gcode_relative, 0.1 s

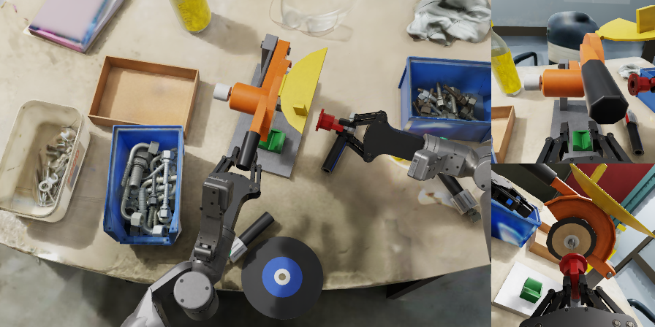R 518 -160 180, 31 95 0, 74 -24 63, 10. L 467 10 172, 95 -30 -11, -29 -95 10, 25. Camera 118 9 1100, 34 0 -94, 0 -100 0

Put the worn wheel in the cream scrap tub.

T1 G91 G1 X0.0 Y0.0 Z0.0 A0.0 B0.0 C0.0 S0.0
T2 G91 G1 X6.1 Y-4.4 Z-0.1 A1.3 B-0.7 C0.0 S24.4
